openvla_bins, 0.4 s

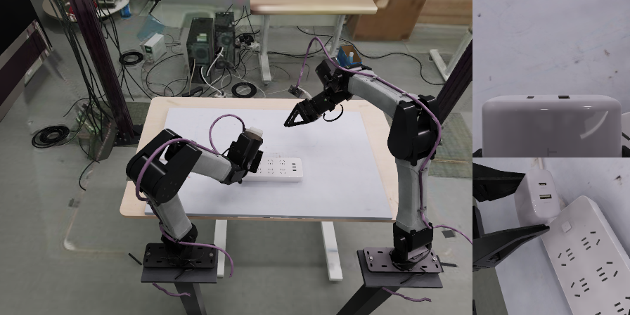R 172 -109 1013, -77 49 40, 38 -15 91, 64. L 36 -20 1060, 17 -27 95, 94 34 -7, 50. Camera 914, 0 -65 -76

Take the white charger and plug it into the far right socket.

121 130 132 124 118 127 182 144 134 122 143 141 156 20
